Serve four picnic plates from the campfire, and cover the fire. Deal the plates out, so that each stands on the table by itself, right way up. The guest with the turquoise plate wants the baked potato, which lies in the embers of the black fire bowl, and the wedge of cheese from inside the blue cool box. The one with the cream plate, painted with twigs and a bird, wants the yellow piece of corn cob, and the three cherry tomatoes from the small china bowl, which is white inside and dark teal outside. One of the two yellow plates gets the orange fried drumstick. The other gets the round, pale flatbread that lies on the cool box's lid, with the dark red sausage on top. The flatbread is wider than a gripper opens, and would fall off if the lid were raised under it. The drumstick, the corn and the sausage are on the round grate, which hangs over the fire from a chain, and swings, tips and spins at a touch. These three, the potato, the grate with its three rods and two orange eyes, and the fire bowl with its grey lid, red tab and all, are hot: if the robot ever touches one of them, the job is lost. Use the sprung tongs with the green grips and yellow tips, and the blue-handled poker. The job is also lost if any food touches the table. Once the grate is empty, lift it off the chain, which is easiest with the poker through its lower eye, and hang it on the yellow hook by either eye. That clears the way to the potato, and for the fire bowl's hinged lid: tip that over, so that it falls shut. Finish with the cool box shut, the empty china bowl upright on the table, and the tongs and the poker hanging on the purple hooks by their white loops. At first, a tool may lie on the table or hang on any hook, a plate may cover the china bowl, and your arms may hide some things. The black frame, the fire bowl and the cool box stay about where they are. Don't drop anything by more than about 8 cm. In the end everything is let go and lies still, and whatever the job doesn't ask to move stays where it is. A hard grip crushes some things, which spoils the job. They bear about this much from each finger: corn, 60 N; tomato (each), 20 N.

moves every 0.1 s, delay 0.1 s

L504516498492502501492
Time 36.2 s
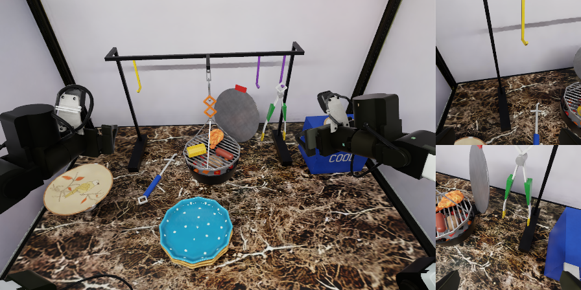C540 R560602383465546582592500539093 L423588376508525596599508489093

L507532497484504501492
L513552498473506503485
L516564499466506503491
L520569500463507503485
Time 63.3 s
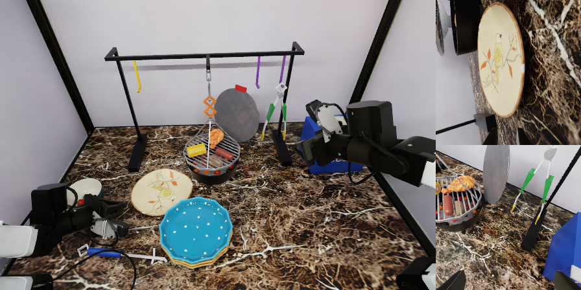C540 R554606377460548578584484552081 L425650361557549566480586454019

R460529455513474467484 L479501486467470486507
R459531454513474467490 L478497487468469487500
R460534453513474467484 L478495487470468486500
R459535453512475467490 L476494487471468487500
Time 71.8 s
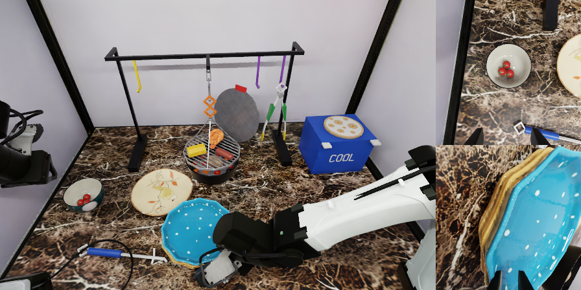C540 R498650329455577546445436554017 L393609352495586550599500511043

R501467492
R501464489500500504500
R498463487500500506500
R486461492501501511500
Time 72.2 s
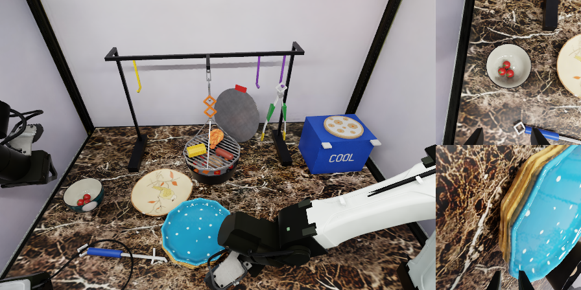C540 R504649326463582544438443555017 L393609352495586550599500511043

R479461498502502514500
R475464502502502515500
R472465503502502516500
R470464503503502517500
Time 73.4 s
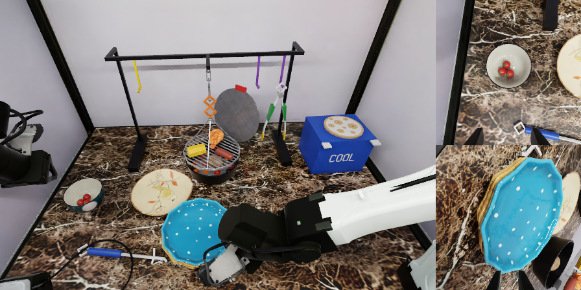C540 R500638325454577545446436555017 L393609352495586550599500511043

R501504500
R501505500
R502505499
R502505499
R502505499
R502505500
R502505500
R502504500
R502504500
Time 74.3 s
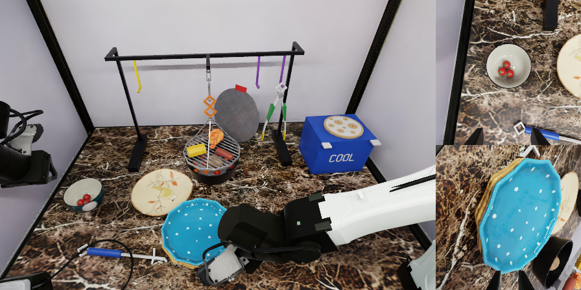C540 R500638325454577545446436555017 L393609352495586550599500511043

R502503500
R502502500
R501502500
R505503495500498501500
R509505491500497502500
R510511492500496502500
R508511494500496503500
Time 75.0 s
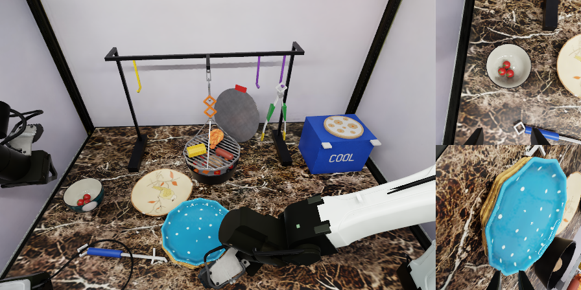C540 R501641324455578545445437554017 L393609352495586550599500511043

R501504497500496505500
R497501500500497505500
R497500501500497504500
R498501503500498502500
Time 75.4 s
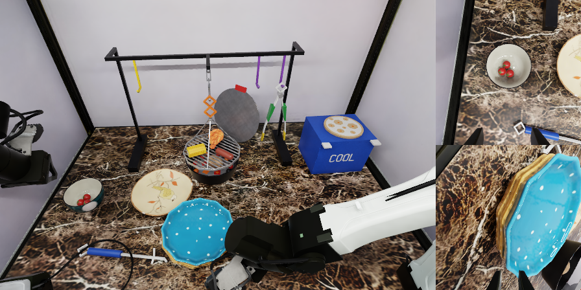C540 R503645323454577544444437554017 L393609352495586550599500511043

R500505504
R501508504500499499500
R502509504
R503509503
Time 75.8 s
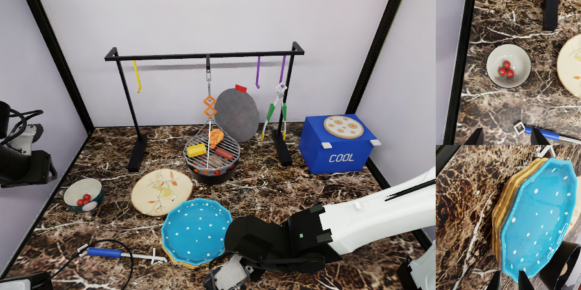C540 R502645323453577544445436553017 L393609352495586550599500511043

R503507503
R502505502
R503505502
R503505501
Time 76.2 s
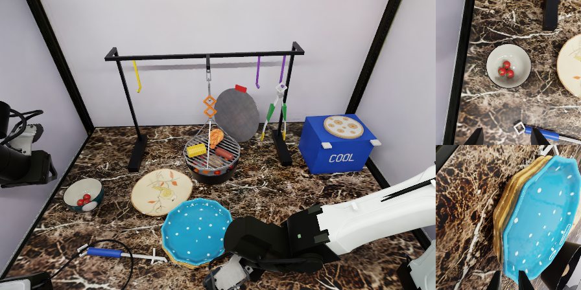C540 R502646324453577544445436553017 L393609352495586550599500511043

R502503500
hold
hold
hold
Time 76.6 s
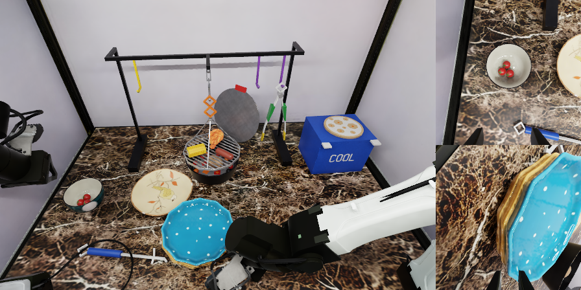C540 R503647324454577543444437553017 L393609352495586550599500511043

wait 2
R497503502
R494508504500501500500
R492511506
R491512506500502500500
R490507505
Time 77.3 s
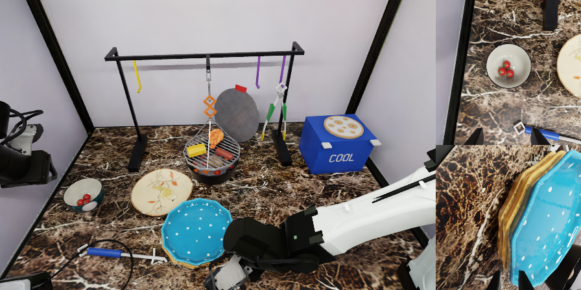C540 R502650325455578543443437554017 L393609352495586550599500511043

R490501504
R489499504
R489500504
R488501504500502502500
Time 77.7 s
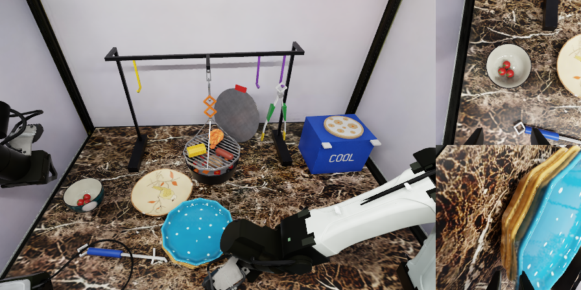C540 R501653326456578544444438554018 L393609352495586550599500511043

R489500504
R490498503
R492496502
R493495501500501501482
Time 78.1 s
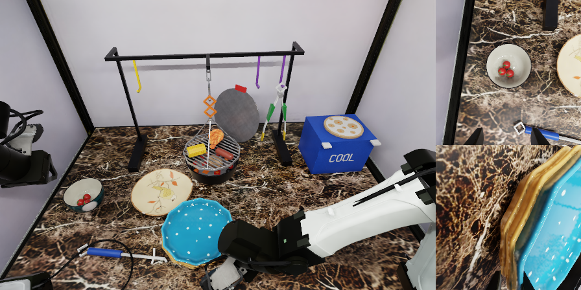C540 R500655327455578544444437554018 L393609352495586550599500511043

R493495501500501501482
R495497500500500500491
R495497500499500500491
R496497500500500500491
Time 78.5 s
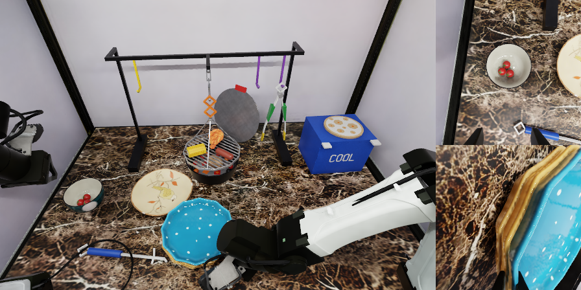C540 R499654327455577545445436554010 L393609352495586550599500511043

R497497499
R498498499
R498498500
R498498501
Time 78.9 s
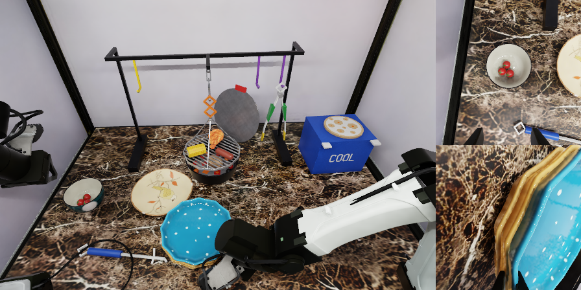C540 R499654328456578545445437555010 L393609352495586550599500511043

R499498501
R499498500
R499498500
R499498500
R499498501
R499498501
R499498501
R499498500
R499498500
R499498500
hold
R499498500
R499499500
R499499501
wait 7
R490475504502502507491
R482451509505503513491
R490446510504504511491
R499441511504505510491
R521442518503508509491
R541449523503512507492
